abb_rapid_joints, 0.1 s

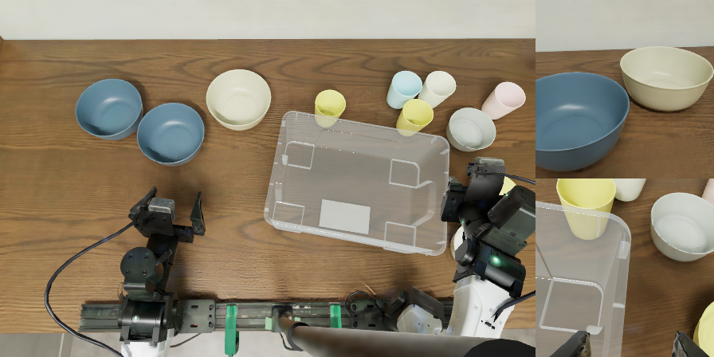R joints -31 45 35 -28 -15 -23, 257 -359 199, 79 -18 -59, -11 -98 14, 37. L joints -3 1 0 -7 6 -1, 242 224 165, 98 -14 -13, -13 -99 3, 93. Camera 25 40 904, 32 -1 -95, 0 -100 1
T_ROB_R: MoveAbsJ [-31.5,45.4,35.5,-27.6,-15.5,-22.8], vmax, fine, tool0;
T_ROB_R: g_MoveTo 36.6;
T_ROB_L: MoveAbsJ [-3.4,0.6,0.5,-6.9,6.0,-1.2], vmax, fine, tool0;
T_ROB_L: g_MoveTo 93.2;

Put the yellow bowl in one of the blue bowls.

T_ROB_R: MoveAbsJ [-38.3,69.6,55.0,-37.9,-11.7,-31.3], vmax, fine, tool0;
T_ROB_R: g_MoveTo 35.9;
